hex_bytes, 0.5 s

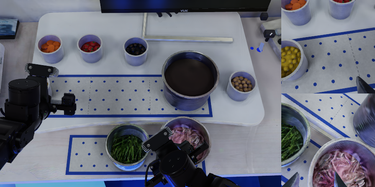R 70 775 285, -26 63 73, 82 -26 51, 40. L -231 745 428, 9 64 77, 99 0 -11, 87. Camera 857, 1 86 50, 100 -1 0

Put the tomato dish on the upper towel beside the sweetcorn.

8008008008008008008A89DD917AE58778377C1000
